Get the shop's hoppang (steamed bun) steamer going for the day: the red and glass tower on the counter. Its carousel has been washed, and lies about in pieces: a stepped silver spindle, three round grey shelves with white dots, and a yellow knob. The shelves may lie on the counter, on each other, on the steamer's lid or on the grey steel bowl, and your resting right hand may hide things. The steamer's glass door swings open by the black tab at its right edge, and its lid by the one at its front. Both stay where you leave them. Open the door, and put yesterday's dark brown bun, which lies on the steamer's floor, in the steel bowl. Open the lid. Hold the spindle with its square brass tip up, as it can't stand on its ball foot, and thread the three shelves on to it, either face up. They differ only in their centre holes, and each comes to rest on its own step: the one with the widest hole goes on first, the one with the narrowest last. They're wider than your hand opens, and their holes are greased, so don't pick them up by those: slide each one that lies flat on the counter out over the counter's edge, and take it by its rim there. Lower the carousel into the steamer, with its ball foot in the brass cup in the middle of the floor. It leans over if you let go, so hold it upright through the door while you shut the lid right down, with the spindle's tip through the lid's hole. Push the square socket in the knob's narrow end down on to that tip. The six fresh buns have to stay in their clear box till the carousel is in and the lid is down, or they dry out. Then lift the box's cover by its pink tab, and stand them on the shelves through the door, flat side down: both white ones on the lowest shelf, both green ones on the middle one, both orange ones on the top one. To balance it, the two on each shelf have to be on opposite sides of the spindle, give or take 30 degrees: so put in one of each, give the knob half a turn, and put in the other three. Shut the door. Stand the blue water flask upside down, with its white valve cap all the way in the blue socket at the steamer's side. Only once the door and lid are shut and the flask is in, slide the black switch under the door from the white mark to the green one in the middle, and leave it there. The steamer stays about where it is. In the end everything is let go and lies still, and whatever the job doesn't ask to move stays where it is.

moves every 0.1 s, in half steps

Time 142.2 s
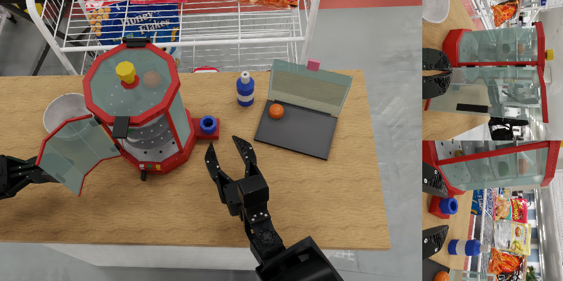C564 R490693343469518594595503531047e547653208 L406690330595517525526500403000e351648234

R605526565498510498500
R605526565497512496500
R607524565497514496500
R592522555497512496500
R585518548497512496500e486506531
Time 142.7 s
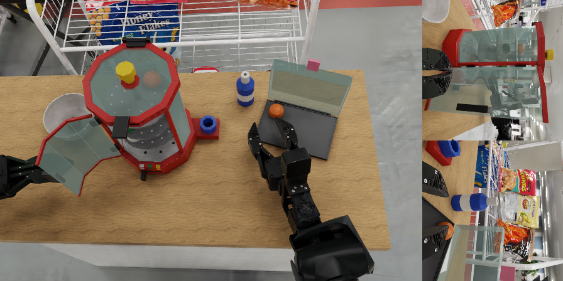C564 R517700359479521595598501521047e546653218 L406690330595517525526500403000e351648234

R560512535498510498500e484506522
R541508522498508498500
R519504513
R507500507
hold
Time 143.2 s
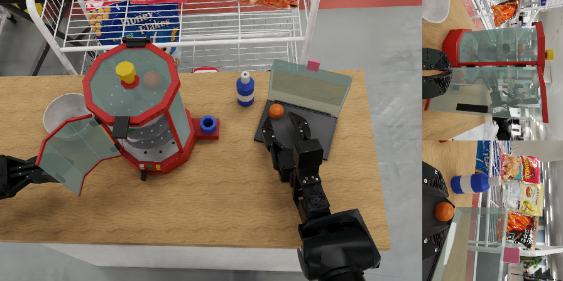C564 R523702363484523596599500517047e544654221 L406690330595517525526500403000e351648234

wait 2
R498512519
R496526533
R494530534
R496530529
R497518517500500500480
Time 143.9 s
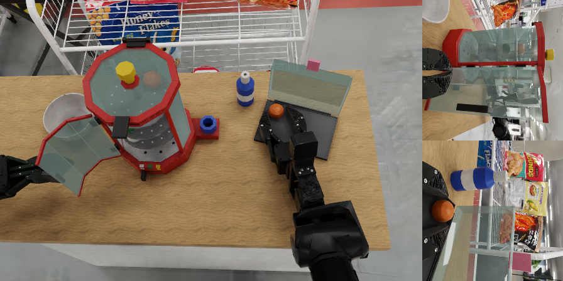C564 R523707369484523596599500517047e539655228 L406690330595517525526500403000e351648234

R499506504500500500480
R500500500500500500484
R498500500502500500492
R498500500502500500492
R498500500500498500492
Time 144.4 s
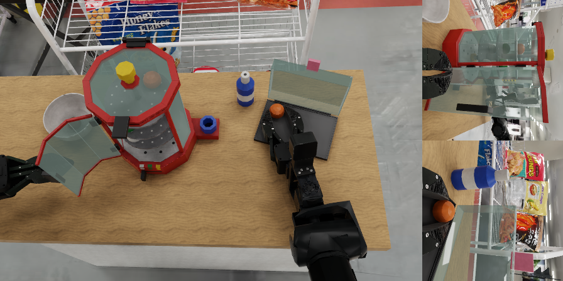C564 R523708370484522596599500517036e538655229 L406690330595517525526500403000e351648234

hold
hold
R486454482
R473410467
R433402450504492501490
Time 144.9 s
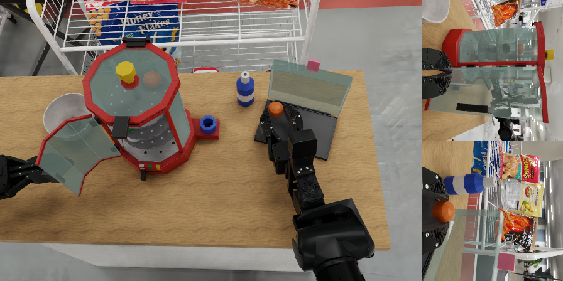C564 R520698365484523596599499517036e544653222 L406690330595517525526500403000e351648234

R403424440505488503490
R394446429503490504490
R394446427503490504490e504500446
R395446425502490502490
R404444425505492503490
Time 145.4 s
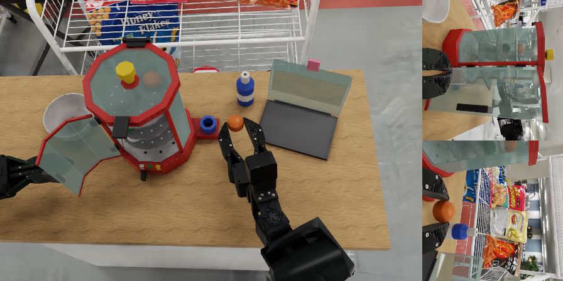C564 R495683348476520595597501524036e547652209 L406690330595517525526500403000e351648234

R401444424505490503490
R401452420502490502490
R397446424504490501490
R396446427505490503490
R392444438505488503490
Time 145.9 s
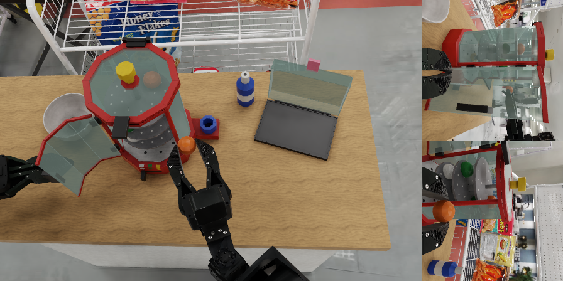C564 R470671330469516593595500532036e546653203 L406690330595517525526500403000e351648234

R388442449505488503490
R394442488507488503490e450532524
R398446520507488503490e438536547
R432466548504494501490
R457488559
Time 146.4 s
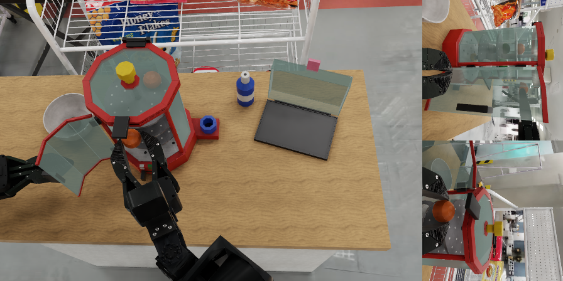C564 R448659332461512591592500540036e535659211 L406690330595517525526500403000e351648234

R472502565
R470502563
R477504547
R484504534
R490506520
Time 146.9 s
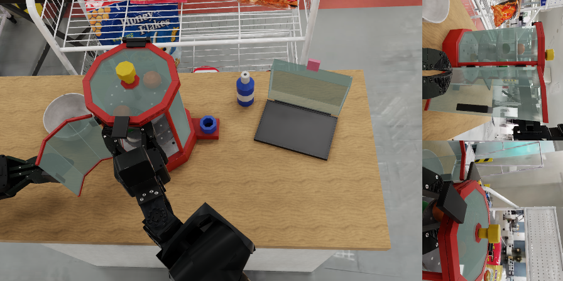C564 R443660344461512591592500539036e527661221 L406690330595517525526500403000e351648234

R493502514
R493502505
R496500503
hold
hold
hold
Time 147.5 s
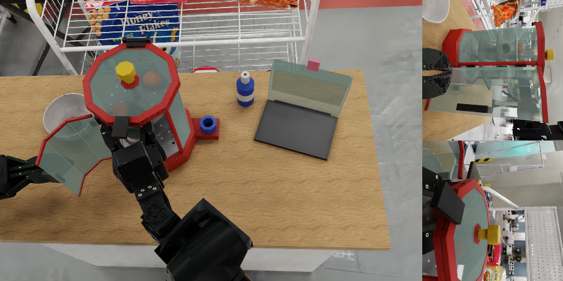C564 R442660346461512591592500539036e526661223 L406690330595517525526500403000e351648234

R498500498500498500514
R500500498500498500513
R502500500502500500510
hold
R513502471
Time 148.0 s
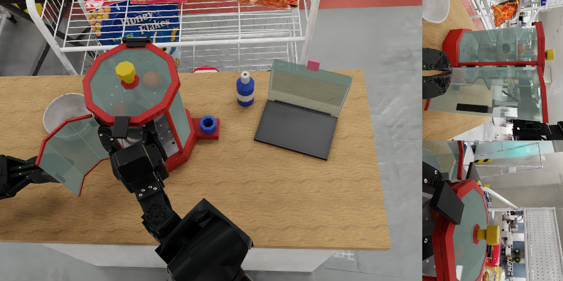C564 R442660345460512591592500540046e527661221 L406690330595517525526500403000e351648234

R525502442e543492459
R540498413e562484431
R547496395
R576504430492506502460
R603512474488512500460
